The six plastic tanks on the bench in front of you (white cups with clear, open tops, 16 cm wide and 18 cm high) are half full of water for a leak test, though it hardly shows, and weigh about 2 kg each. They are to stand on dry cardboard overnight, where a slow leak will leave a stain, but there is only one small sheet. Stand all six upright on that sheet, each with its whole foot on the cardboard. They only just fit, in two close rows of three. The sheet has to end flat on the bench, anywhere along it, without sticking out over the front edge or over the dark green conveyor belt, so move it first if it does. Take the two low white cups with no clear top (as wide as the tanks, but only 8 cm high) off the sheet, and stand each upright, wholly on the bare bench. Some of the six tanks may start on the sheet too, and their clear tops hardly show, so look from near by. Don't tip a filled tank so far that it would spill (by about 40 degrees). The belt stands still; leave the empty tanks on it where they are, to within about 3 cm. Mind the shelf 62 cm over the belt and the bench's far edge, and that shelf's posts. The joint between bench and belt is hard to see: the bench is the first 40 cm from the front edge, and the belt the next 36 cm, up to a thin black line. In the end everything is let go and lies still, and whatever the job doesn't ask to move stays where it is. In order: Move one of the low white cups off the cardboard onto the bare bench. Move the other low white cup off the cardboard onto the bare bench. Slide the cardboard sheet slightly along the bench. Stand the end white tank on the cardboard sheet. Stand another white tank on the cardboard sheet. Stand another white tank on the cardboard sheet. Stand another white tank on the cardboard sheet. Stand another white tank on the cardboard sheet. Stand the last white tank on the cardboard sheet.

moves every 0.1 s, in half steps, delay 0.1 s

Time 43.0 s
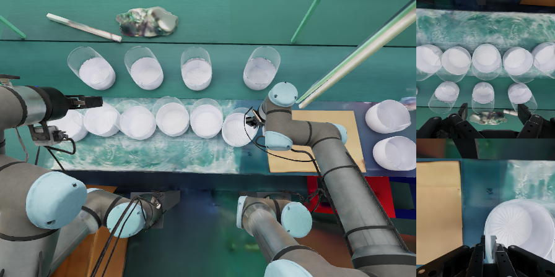C577 R550698309500600500400500500012 L404623308500588547400500500087

R498502498500500500488
R498502498500500500488
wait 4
R498490498
R498478498
R502478498
R504478499
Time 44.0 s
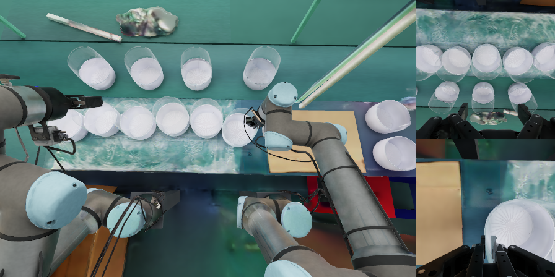C577 R550698308500600499400500501012 L404623308500588547400500500087

R509478504
R511482502
R511486502
R509486502
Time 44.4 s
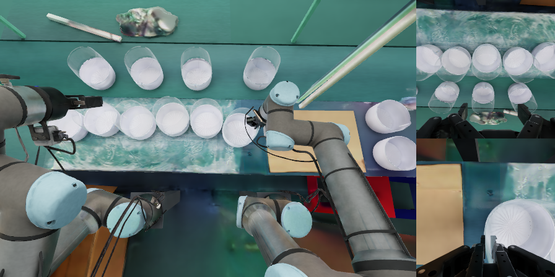C577 R551696308500600499400500500012 L404623308500588547400500500087

R509488502
R507488503
R507488503
R507490503
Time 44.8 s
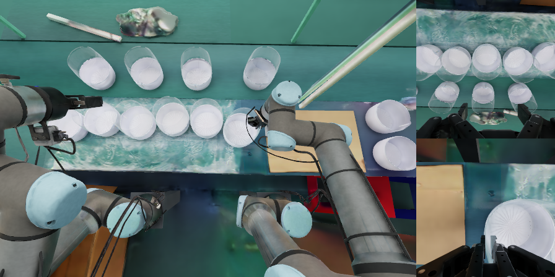C577 R552696308500600499400500500012 L404623308500588547400500500087

R507490503
R509490502
R509490502
R509490502
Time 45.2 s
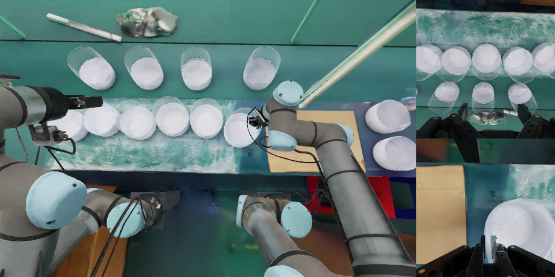C577 R552695308500600499400500500012 L404623308500588547400500500087

R507490503
R507490503
R505492503
R503492504
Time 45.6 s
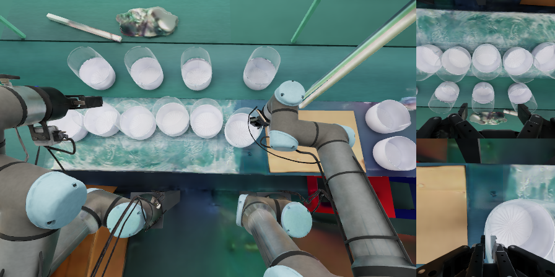C577 R553695308500600499400500500012 L404623308500588547400500500087

R501492504
R501492504
R501494504
R501494504
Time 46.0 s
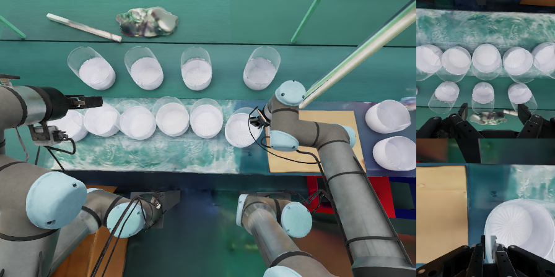C577 R554694308500600500400500500012 L404623308500588547400500500087

hold
hold
hold
hold
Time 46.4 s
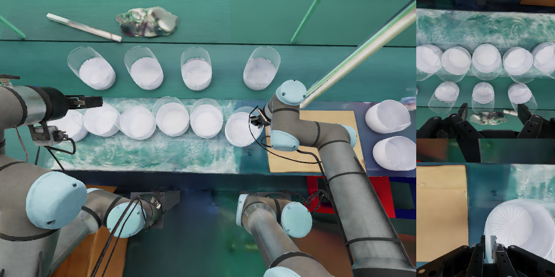C577 R554694308500600500400500500012 L404623308500588547400500500087

hold
R506502501
R526502507498506500490
R556502515498516500490
R594502524498528500490
R636500530500540500490
R677500530500550500490
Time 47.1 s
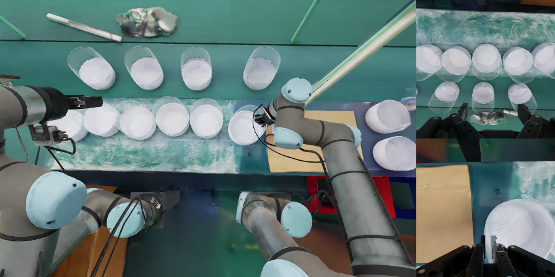C577 R561694310500600500400500508012 L404623308500588547400500500087

R715500523500560500490
R749500510500568500490
R775500488500574500490
R719500483500558500490
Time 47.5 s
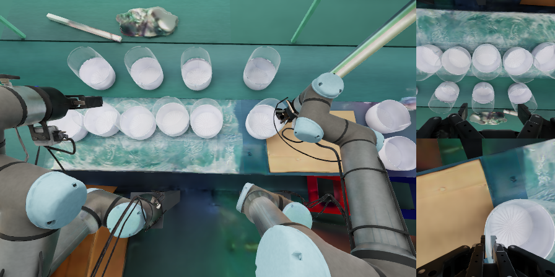C577 R588693313500600500406500533012 L404623308500588547400500500087

R731502460500562500490
R742502436500566500490
R692502442500554500490
R714502417500560500490
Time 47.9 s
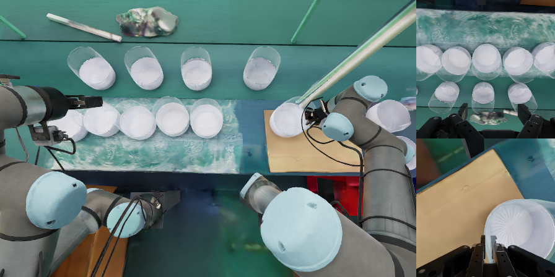C577 R616693308500600500418500557012 L404623308500588547400500500087

R723502391500564500490
R677502406500552500490
R689502381500558500490
R688504359500560500490
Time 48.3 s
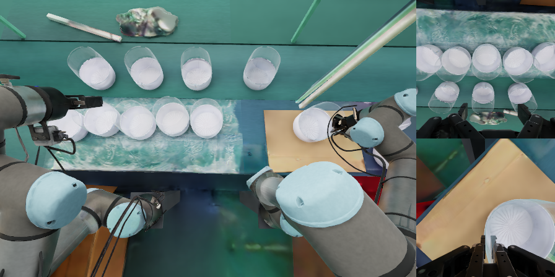C577 R640693297500600500433500575012 L404623308500588547400500500087

R694504335500564500490
R650504364500550500490
R639504356500550500490
R621504358500546500490
